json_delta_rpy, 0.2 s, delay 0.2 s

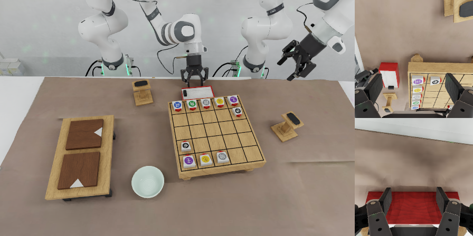R 236 53 18, 60 9 -79, -14 99 0, 67. L 373 375 254, 6 -43 -90, 99 17 -1, 87. Camera 1052 -54 873, -59 1 -81, 0 100 2

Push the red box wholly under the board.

{"right": {"position": {"x": 22.1, "y": 2.7, "z": 0.2}}, "left": {"grip": 1.00}}
